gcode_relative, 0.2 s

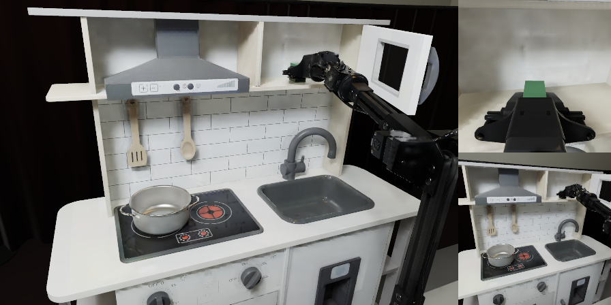R 439 -121 279, 97 -21 -15, -21 -98 0, 25. Camera -188 335 385, 84 -39 -37, -41 -91 3

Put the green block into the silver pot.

G91 G1 X0.1 Y0.7 Z1.3 A0.1 B-0.4 C0.0 S0.0
